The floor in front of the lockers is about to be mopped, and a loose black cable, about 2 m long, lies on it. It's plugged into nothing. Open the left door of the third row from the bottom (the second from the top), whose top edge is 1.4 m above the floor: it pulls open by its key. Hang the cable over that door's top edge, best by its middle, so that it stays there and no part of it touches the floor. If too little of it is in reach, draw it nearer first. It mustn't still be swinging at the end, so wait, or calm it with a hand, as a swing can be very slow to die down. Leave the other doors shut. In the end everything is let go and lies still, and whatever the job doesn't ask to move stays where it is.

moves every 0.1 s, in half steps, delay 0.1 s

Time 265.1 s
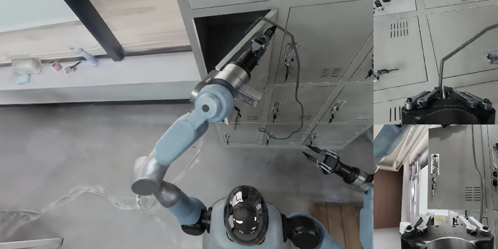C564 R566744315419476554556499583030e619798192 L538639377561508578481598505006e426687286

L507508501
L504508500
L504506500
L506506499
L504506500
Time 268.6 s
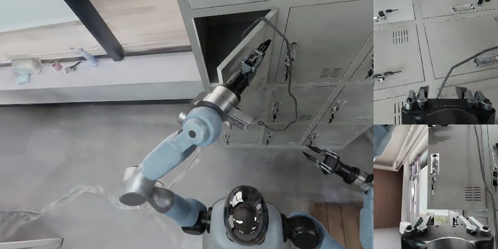C564 R566744315419476554556499583030e619798192 L529640359561511578479598502053e415688277

L472482464
L479484476
L481486482
L482488484
L482486484
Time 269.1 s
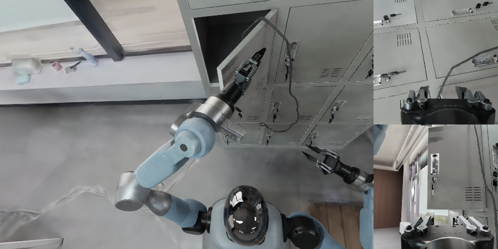C564 R566744315419476554556499583030e619798192 L525639353561511578479598503053e412688274

L483486486
L483488486
L483488486
L486488487
L488488492
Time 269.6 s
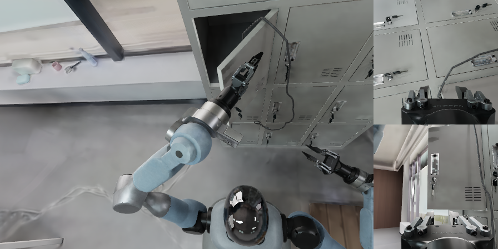C564 R566744315419476554556499583030e619798192 L523638350561511578479598503053e410688272

L490490496
L491492499
L491490499
L491490499
L491490499
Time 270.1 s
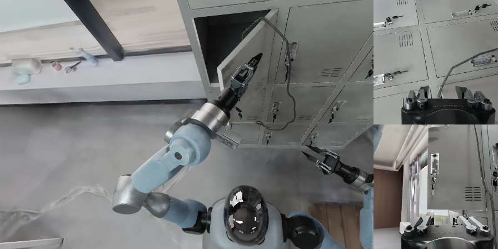C564 R566744315419476554556499583030e619798192 L523638349561511578479598503053e410688271

L494492501
L496494500
L497496499
hold
hold
